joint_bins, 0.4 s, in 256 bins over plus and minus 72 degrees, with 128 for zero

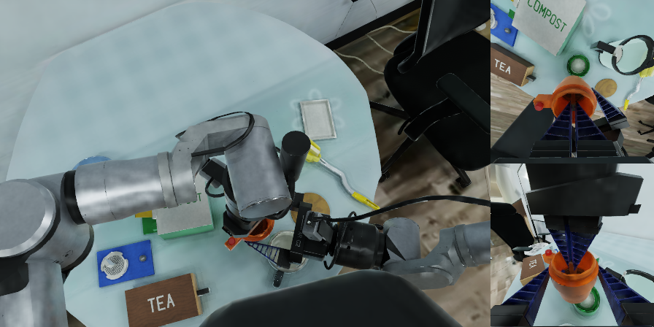R joints -47 -72 97 -117 114 39 70, 300 -48 170, 46 89 -8, 89 -46 0, 86. L joints -97 28 -74 -95 91 86 -35, 300 -45 182, 1 1 -100, 57 -82 0, 8. Camera 148 7 867, 37 -9 -92, -23 -97 0

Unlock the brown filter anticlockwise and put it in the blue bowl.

128 128 128 128 128 128 128 178 128 128 134 128 129 134 127 0
